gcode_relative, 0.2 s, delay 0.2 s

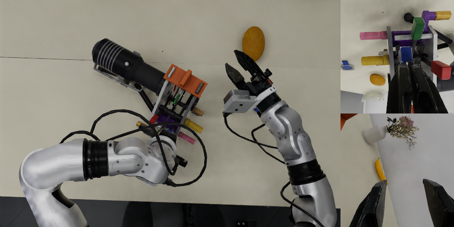R 424 -118 224, 81 58 -7, 26 -26 93, 38. L 269 24 154, 47 -9 -88, 41 90 13, 0. Camera 144 13 840, 25 1 -97, 3 -100 0

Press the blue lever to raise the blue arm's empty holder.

T1 G91 G1 X3.6 Y-10.5 Z-8.1 A6.7 B1.6 C-4.0 S39.0
T2 G91 G1 X-3.1 Y2.6 Z-17.4 A0.2 B-0.1 C0.1 S0.0
